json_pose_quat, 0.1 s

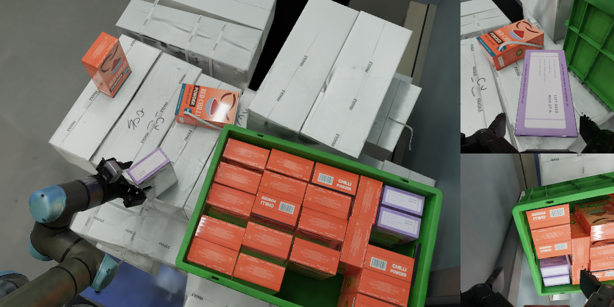R 373 -375 430, 47 -1 -88, 2 100 1, 88. L 437 361 152, 63 -23 -74, -36 -93 -2, 88. Camera 244 -30 1271, 31 17 -93, 47 -88 0
{"right": {"position": [0.373, -0.375, 0.430], "rotation": [0.243, 0.013, 0.970, 0.000], "gripper": 0.088}, "left": {"position": [0.437, 0.361, 0.152], "rotation": [0.056, 0.917, -0.173, 0.356], "gripper": 0.088}}

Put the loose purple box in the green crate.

{"left": {"position": [0.443, 0.357, 0.171], "rotation": [0.040, 0.954, -0.187, 0.230]}}
